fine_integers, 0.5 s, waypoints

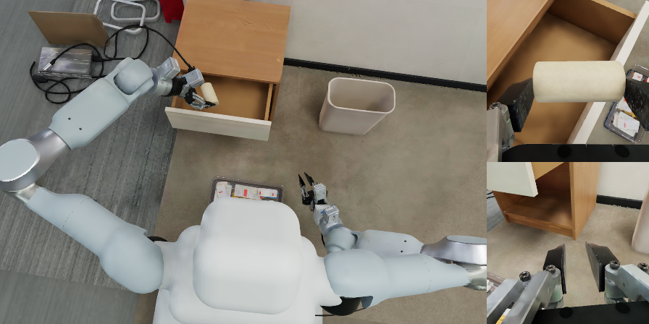R 362 -185 304, 83 37 -41, 41 -91 0, 22. L 551 164 501, 30 -58 -76, -89 -46 0, 76. Camera -5 9 1549, 30 2 -95, 10 -100 1
36182,-18521,30363,-24085,-5092,-15569,2225,55063,16438,50140,22559,-13817,8427,7642

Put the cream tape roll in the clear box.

36182,-18510,30370,-24077,-5091,-15564,2170,44664,13805,48934,23023,-13139,8633,5975
